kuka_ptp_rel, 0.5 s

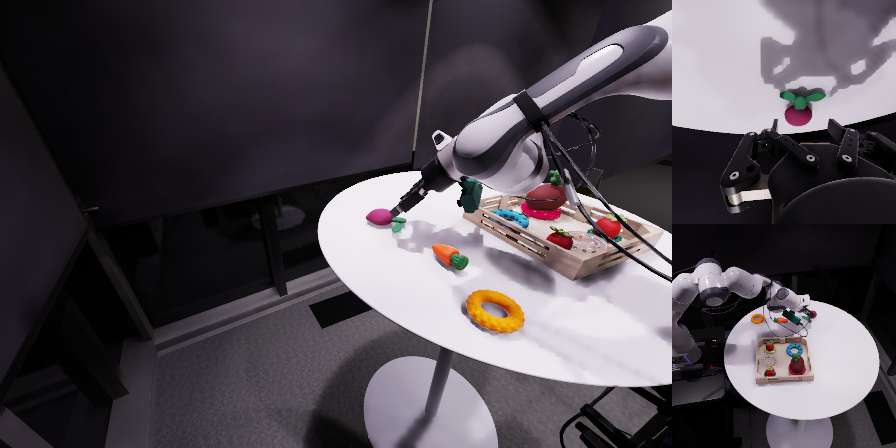R joints -20 43 32 -106 12 179 -46, 772 125 57, 55 35 -76, -54 84 -1, 84. Camera 275 565 378, 77 -40 -49, -47 -88 -3

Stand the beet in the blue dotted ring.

PTP_REL {A1 0.24, A2 -0.09, A3 -0.13, A4 0.02, A5 1.27, A6 -0.01, A7 -1.07}
GRIP(84.1)
